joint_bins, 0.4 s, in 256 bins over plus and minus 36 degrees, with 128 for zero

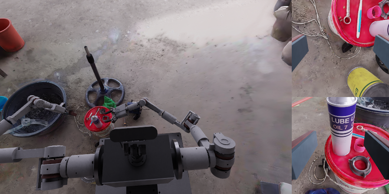R joints 144 -94 -147 -66 88 55 -51, 391 253 369, -9 89 -44, 100 9 -1, 60. L joints -104 -7 117 -122 -90 67 -14, 421 499 396, 11 -32 -94, -31 -91 27, 77. Camera -132 -42 1502, 51 -1 -86, -6 -100 -2

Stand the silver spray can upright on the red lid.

129 136 133 117 129 135 132 255 128 128 128 128 128 128 128 254
